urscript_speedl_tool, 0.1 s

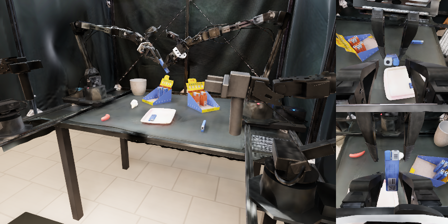R -13 98 1050, -75 60 28, 36 1 93, 25. L -43 76 1061, 77 58 -28, -30 -6 -95, 46. Camera 350, 0 32 95, 100 0 0

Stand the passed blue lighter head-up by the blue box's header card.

speedl(in_tool([0.000, 0.000, 0.000, 0.00, 0.00, 0.00]), a=5) # right
rq_move(254) # right
speedl(in_tool([0.000, 0.000, 0.000, 0.00, 0.00, 0.00]), a=5) # left
rq_move(246) # left
